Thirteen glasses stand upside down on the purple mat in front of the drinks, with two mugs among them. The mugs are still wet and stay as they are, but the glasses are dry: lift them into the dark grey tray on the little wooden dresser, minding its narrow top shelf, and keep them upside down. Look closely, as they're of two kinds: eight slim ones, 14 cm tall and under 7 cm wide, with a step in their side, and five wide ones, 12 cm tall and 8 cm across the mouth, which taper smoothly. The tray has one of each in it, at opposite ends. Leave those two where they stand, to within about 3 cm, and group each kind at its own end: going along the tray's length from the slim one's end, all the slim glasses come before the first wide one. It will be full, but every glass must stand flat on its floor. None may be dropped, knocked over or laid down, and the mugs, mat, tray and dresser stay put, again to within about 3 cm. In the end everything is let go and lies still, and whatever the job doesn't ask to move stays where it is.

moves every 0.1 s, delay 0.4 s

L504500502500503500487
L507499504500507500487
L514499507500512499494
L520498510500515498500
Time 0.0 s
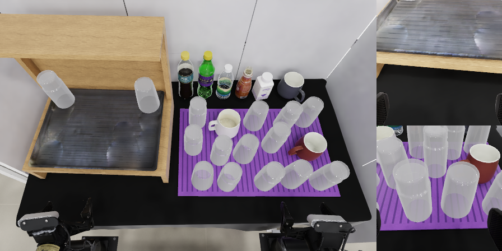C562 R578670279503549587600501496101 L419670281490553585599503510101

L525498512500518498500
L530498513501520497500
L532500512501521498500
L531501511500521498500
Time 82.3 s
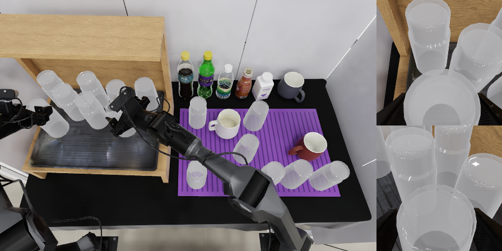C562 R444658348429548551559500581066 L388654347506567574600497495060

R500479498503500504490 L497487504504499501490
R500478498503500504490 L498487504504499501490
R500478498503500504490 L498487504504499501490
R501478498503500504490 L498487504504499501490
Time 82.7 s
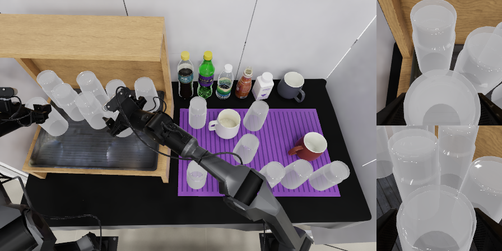C562 R442659348429548551558500581066 L386654348506567574600497496060

R501481498503500503490 L499489503503499501490
R501485499502500503490 L500493502
R501486499502500502490 L500496501
R501489500 L500497500
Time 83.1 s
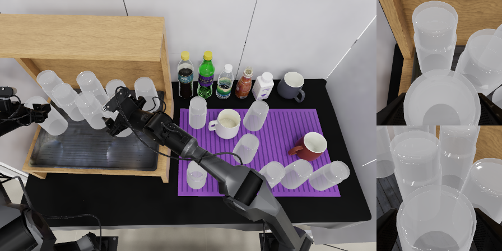C562 R441658348428548551558500582066 L386653348505567574600497496060

R501493500 L500498500
hold
hold
R500503500
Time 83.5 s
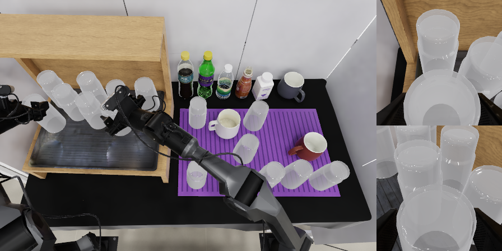C562 R441655347427546551558500582066 L385652349504565576600498497060

R500503500
R500502500
R500502500
R500502500
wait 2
R497508500 L499504502
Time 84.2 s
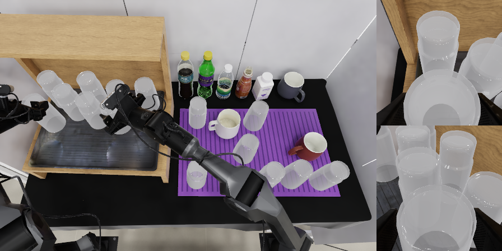C562 R442653347427545552558500582066 L385651349504565576600498497060

R495513499 L499508504500501501490
R494516499 L498511505
R493516500 L497514505
R494514500 L498516504499502501490
R495511501 L499514503
R496514501 L500513502
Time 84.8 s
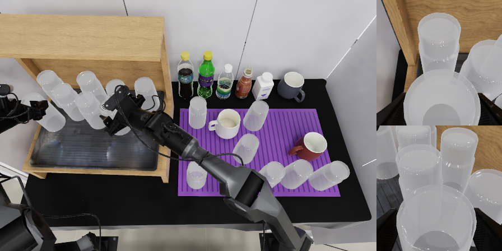C562 R441655347427545552558500582066 L385651350503564577600498497060

R497515502 L500513502
R497516502 L500514502
R497515501 L500515501
R497512501 L501513501
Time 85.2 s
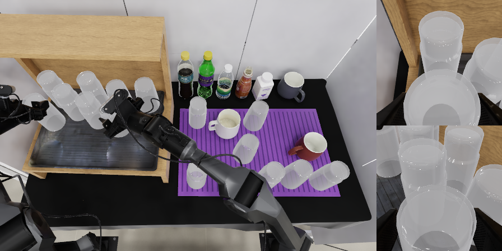C562 R440657346427545552558500582066 L384653351503564577600499496060

R498509501 L501511501
R498506501 L501509501
R498506501 L501508501
R498505501 L501508500
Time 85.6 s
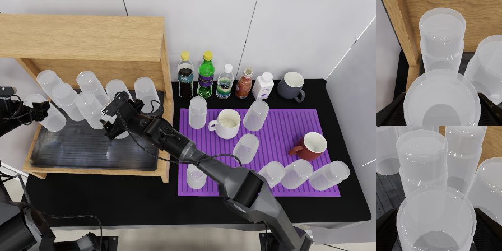C562 R440660346427545552558500582066 L384655351503563577600500497060

R498505501 L501508500
R499505501 L502507500
R499506501 L501505500
R499505501 L501502500
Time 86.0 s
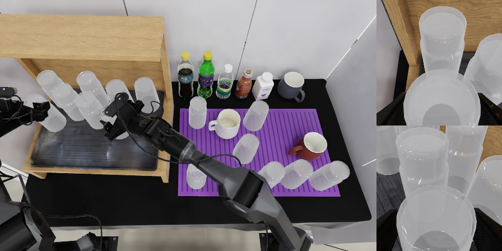C562 R439661346427545552558500582066 L384655351503563577600500497060

R500503500
hold
hold
hold
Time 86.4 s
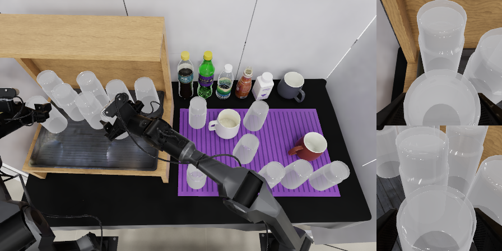C562 R439661347427545552558500582066 L384657351504564576600499496060

hold
R500500500500500501514 L500500500500500500514
R500500500499500501511 L500500500500500500511
R500500500499500500508 L501501500500500500508
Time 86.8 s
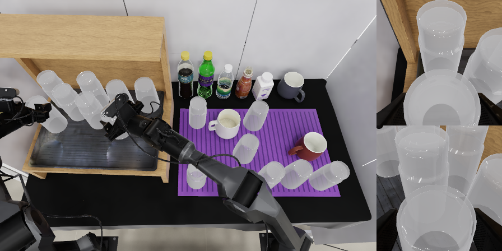C562 R439662347427545552558500582066 L384657351504564576600499496060

R501504499 L501502499
R502505500 L501502499
R501505500 L501502499
R505499497 L500496495
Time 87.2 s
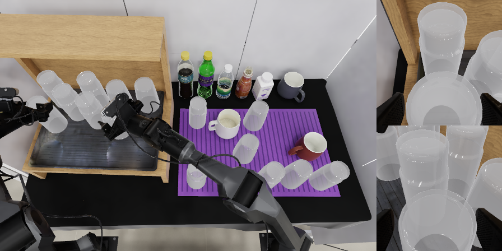C562 R439661347426543552558500582076 L384657352503564577600499496070

R508492495 L500490491
R516488490 L501482483499499500500
R523488486 L502476476499498500500
R530495485 L506476469498497499500
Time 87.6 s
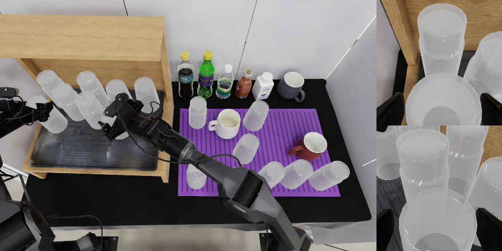C562 R439661347426544552558500582076 L384656352503564577600499496070

R533500486501501500500 L511479465498498499500
R536505491501502500500 L521487467497500498500
R539508496501503500500 L529494470497501498500
R541509502501504499500 L535504476496501497500
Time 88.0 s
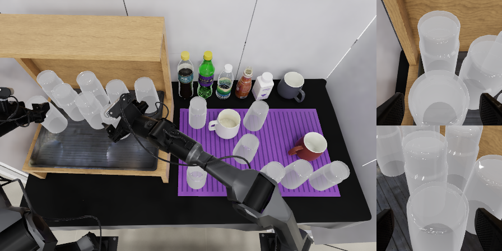C562 R445657343427545551558501582076 L385650347502563578600500497070

R541508506501505499500 L540508481496502498500
R540507510500506499500 L542511486496504498500
R540506512500507499500 L540511489497505499500
R540506514499507498500 L539511492498506500500
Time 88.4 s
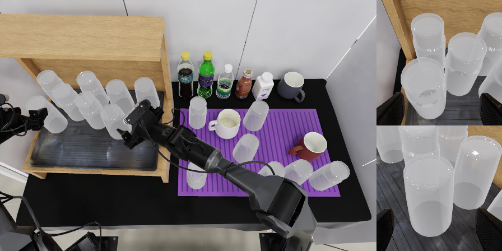C562 R457658339428546552559501581076 L392643337502563578600501497070

R540506514499508498500 L539511494498506500500
R540507514499508498500 L539511495498507500500
R540509513498508498500 L538511495497508500500
R541509513498508497500 L538511495497509501500
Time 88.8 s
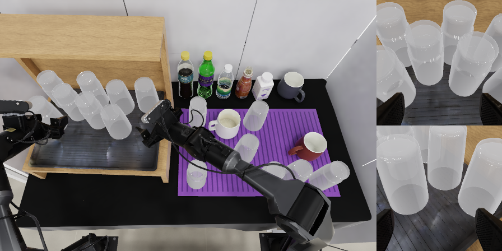C562 R470660341432547557564501576076 L407645333508565575600499490070

R541509512498508497500 L539511495498510501500
R542510510498508497500 L539511494498510501500
R542512508497508496500 L538511494498510501500
R542513507496508496500 L538511492498510501500
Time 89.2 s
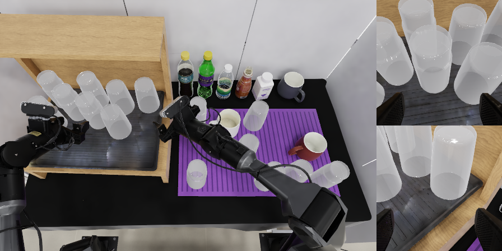C562 R483661346439550562571501570076 L422648331516567573598499479070

R542513506496509496500 L538510490498510501500
R543514506496509497500 L537510488498510501500
R543514506496509497500 L536510487498510501500
R543514507496509497500 L536511487498510501500
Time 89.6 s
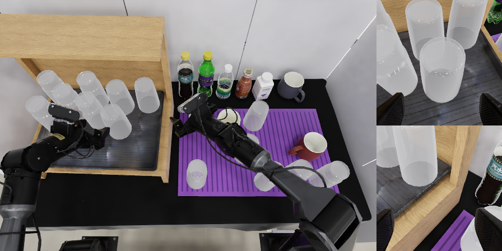C562 R497663349446552566578500563076 L436651329526568568594499466070

R543513507496509497500 L536512487499511501500
R542513507495510497500 L536514488499511502500
R542513507495510497500 L537516488499510502500
R542514507495510497500 L537517489498510502500
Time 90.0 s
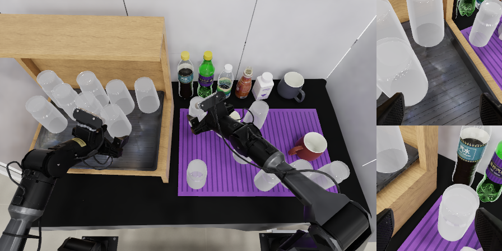C562 R511665352454556569584500555076 L450654325534570563588499453070

R543515507496510497500 L537519490498509502500
R543515506496510498500 L537520490498509502500
R543515506496510498500 L537519489499509502500
R542514506497510498500 L537519489499509502500
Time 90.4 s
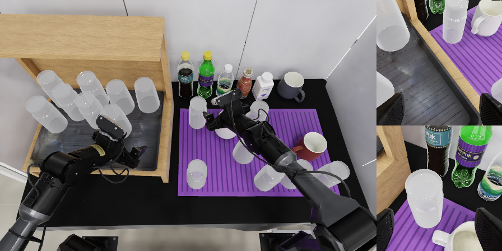C562 R524667355463559572589501545076 L464657320542571557580500440070

R542514505497511498500 L537519488499509502500
R542514505497511498500 L537520488499509502500
R542512506497511499500 L537520487499509501500
R529509504498507499500 L524515492500506501500
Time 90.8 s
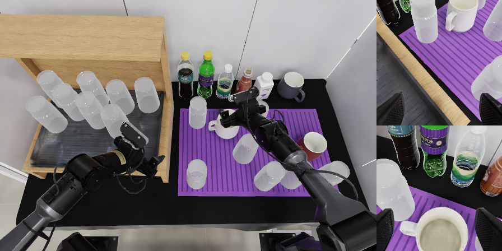C562 R538670357473562574594501534076 L477662315548572550572500431070

R526510503499506499500 L521514493500505501500
R525512503499506499500 L521514494500505501500
R525512504499506499500 L522515493500505502500
R517510503499504499500 L515512496500504502500
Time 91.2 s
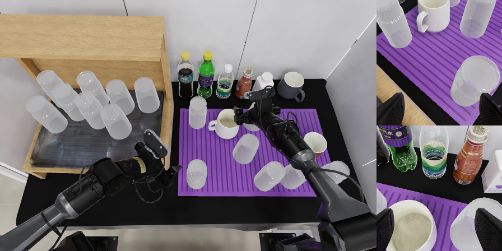C562 R551673360483564575598501522076 L489666310553573544564500423070

R514511503499503500500 L512511498500503501500
R513514503499503500500 L511510499
R512515504499503499500 L512510498500503501500
R510515504499503499500 L510510498
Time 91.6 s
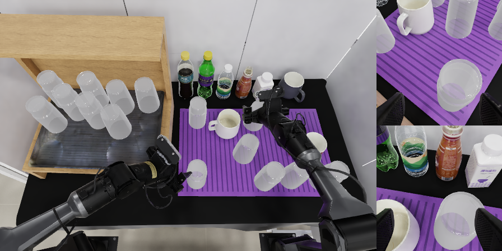C562 R559674361488564576599500516076 L496670307556573540559500419070

R510515504498502499500 L509509498500502501500
R510515503498502499500 L509508498
R510515503498502499500 L509508499500502501500
R509515503 L508508499500502501500
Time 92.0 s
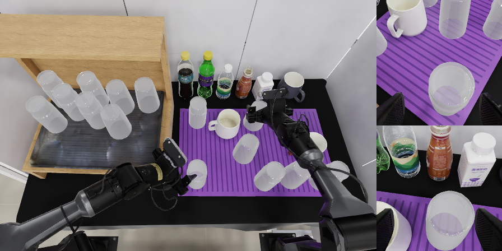C562 R562675361490563577599500513076 L499672306557573538556500417070

R507514502 L505507500
R504512502 L504504501
R503511501 L503504502
R502511501 L502504502
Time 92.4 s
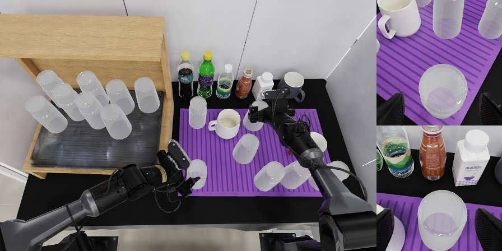C562 R565676362492563577599500510076 L502673305557573537554499416070

R502510501 L502503502
R502511501 L501503501
R502509501 L501502501
R501505500
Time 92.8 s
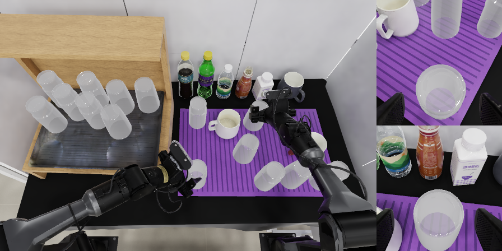C562 R565677362492563577600500510076 L503674305558573536554500416070

R501502500
hold
hold
hold
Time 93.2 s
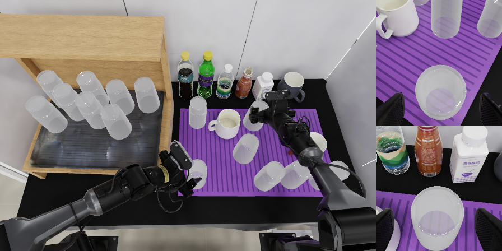C562 R566679363493565576600500510076 L503674305557573536554500416070

hold
R500509504500501500511 L504509503500500500511
R500516508500501500511 L507516505500500500511
R500516508500501501506 L507517505500500500505
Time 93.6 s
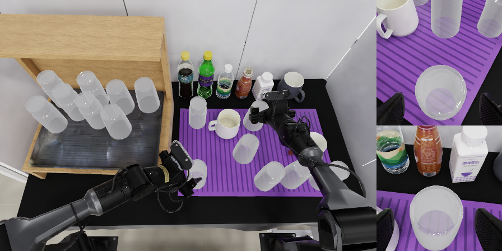C562 R566680363493565576600500510076 L503675305557574536554500416070

R499514508 L505517504
R499511507 L504515503
R499510506 L503513503
R499508505 L502512502
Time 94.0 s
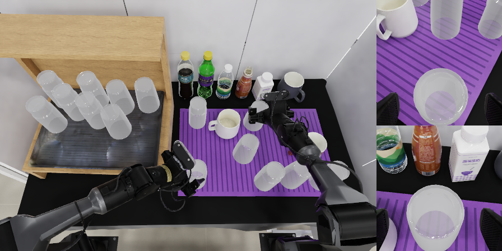C562 R566683364493565576600500509086 L505677306558573536554500416080

R499507505 L502511502
R499507505 L502510502
R499507504 L502510502
R499506504 L501510502
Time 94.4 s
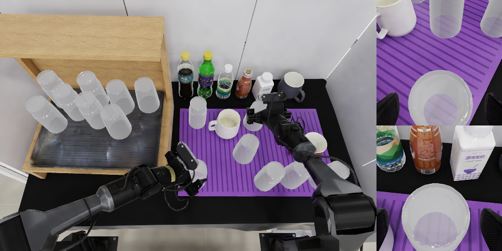C562 R566687366493565576600500509086 L507681308558573536553500415080

R499503502 L500507501
L498505500
L498503500
L498503500
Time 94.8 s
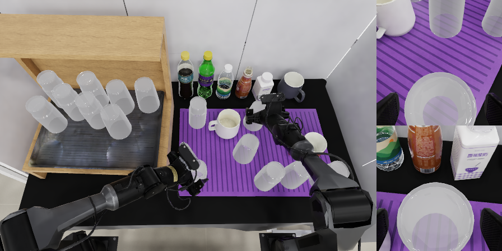C562 R566690368493565576600500509086 L508684308558573537553500415080

L498503500
L498503500
L498502500
L498501500
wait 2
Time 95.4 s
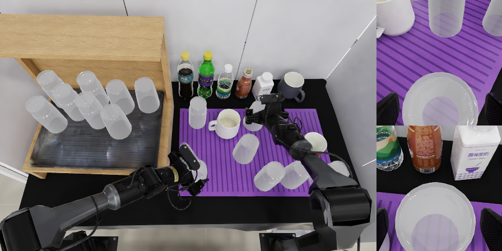C562 R566691368493565576600500509086 L509685309558573536553500415080

hold
hold
R500500500500500500460 L500500500500499500460
R500499500500500500460 L500500500500499500460
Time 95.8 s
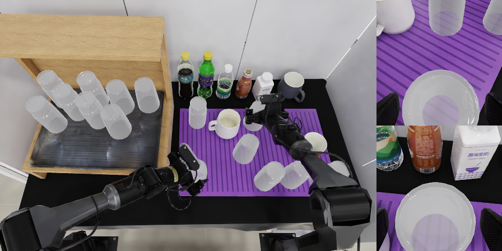C562 R566691368493565576600500509086 L508685308557573536553500415080

R500499500500500500460 L500500500500500500460
R500500500500500500460 L500500499500500500460
R500500500500500500460 L500500499500500500460
R500499500500500500460 L500500500500500500460
R500490499 L499490500
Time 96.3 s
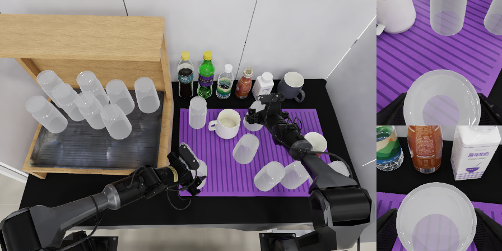C562 R566691368493565576600500509066 L508686309557573537554500416060

R501480498 L498480500
R501465495 L494465502
R501450492 L491450504501498499490
R499435491504500500490 L488435509503497497490
R498426489506499500490 L484429511503495496490
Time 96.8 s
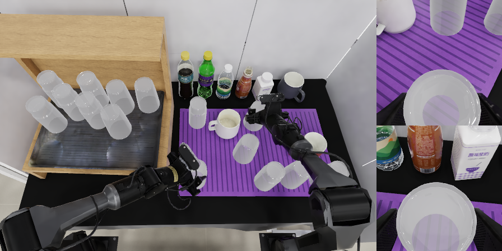C562 R566691368493565575600500509066 L508685308557574536554500416060

R491428488505497500490 L479429511503494496490
R485433486505495500490 L476431511503494496490
R474446488504493500490 L472442510502493497490
R468456490504491500490 L470450509502492497490
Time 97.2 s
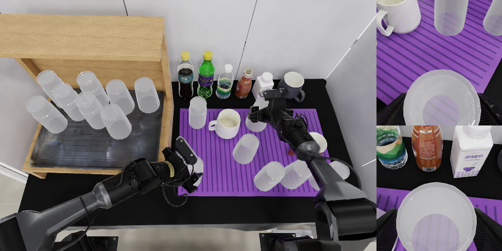C562 R566680364493569572600501509066 L504674309554577535555500417060

R463465492504490500490 L465463509502491497490
R461470493505490500490 L462470509503490497490
R460473493505490501490 L460477509503488497490
R460474494506489501490 L458482509503488497490
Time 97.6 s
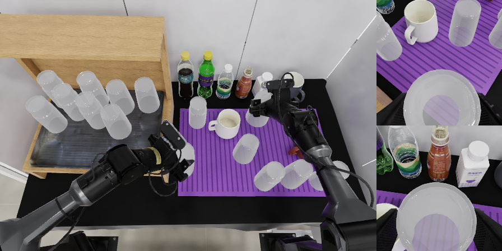C562 R560665360489568572599501514066 L496657312551576540561500421060

R460474493506489501490 L457487509502487497490
R459475493505489501490 L457490508502487498490
R459477492504489501490 L458490508503486498490
R459479492504490501490 L458491507503486498490
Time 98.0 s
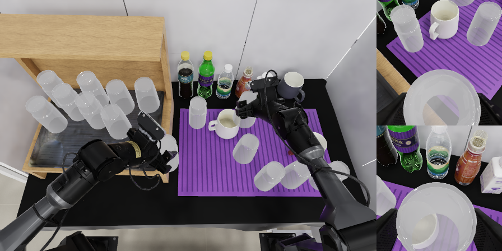C562 R547661357480569570596500527066 L484651315547576546570500428060

R459482492504490501490 L458490507503485498490
R459483493504490502490 L457490507503484498490
R459483494504490502490 L457490507503484498490
R459483495503490502490 L457490507503483498490
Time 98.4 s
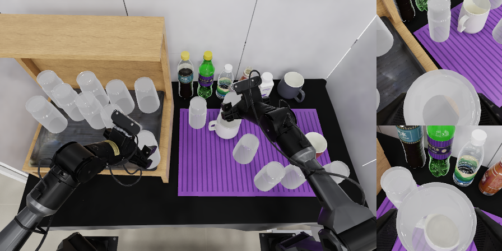C562 R533657354471567568592500539066 L469651317539576552580500440060

R458483495503491502490 L457490508503483498490
R457483496503491502490 L457490508503483498490
R457483497503491502490 L458490509503482499490
R457484499504491502490 L459490510503483499490
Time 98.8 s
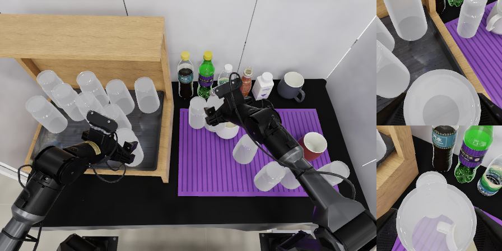C562 R520656350463567564587500550066 L455651320529576559589501455060

R458484500504492502490 L460491512503483499490
R457484501503493502490 L460491515504483499490
R457484502503493503490 L461492517504483499490
R458484502503493503490 L462492521504484499490
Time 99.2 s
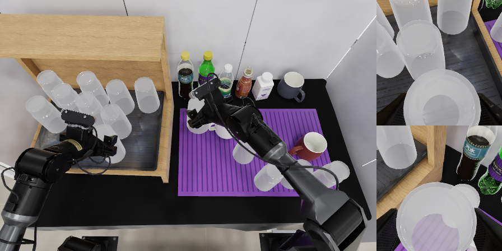C562 R506655348456568559580500559066 L441651323516576563597501474060

R459484502503494503490 L461490524505484499490
R458483501503494503490 L461487525506485499490
R472483500503496503490 L474485519507490500490
R475484500503497503490 L477486518507492500490
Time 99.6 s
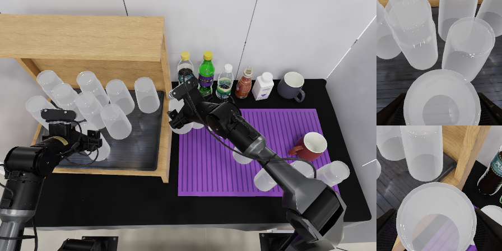C562 R491655348451568555575500567066 L427652326504577564600501493060

R476484501503497503490 L479486518506492500490
R475484502503497503490 L477486519506492500490
R483484501503498503490 L484486515506494500490
R486485500503498503490 L487486515506496500490
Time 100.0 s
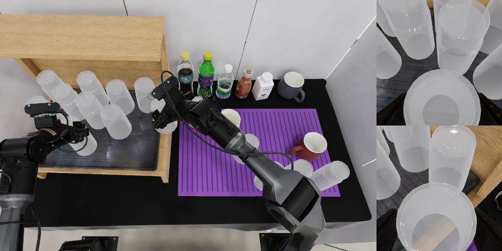C562 R479655348447568551570500572066 L416653331494577563600501508060

R487484500503499503490 L488486515507496500490
R487484501503499503490 L488486515507497501490
R488484500503499503490 L490486514507497501490
R490484500503499503490 L491485514506498501490
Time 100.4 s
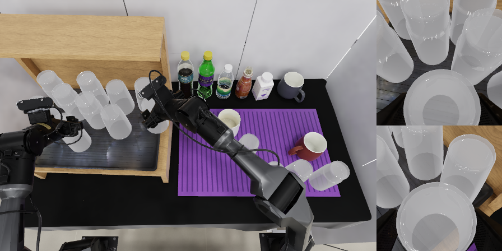C562 R472655349446568550568500574066 L410654334490577562599501515060

R491484501503499503490 L491485513506498500490
R491484501503499503490 L491485513506497500490
R492483500503499503490 L492485512506498501490
R494483500503500503490 L495484511507499501490
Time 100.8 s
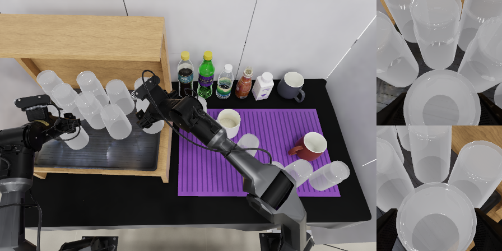C562 R468656349445568548566500575066 L407655337488577562598501518060

R497483499503500504490 L496484508507499501490
R499483499503500504490 L497484507506499501490
R500483500504500504490 L497484506506499501490
R500481500504501504490 L497484506506499501490
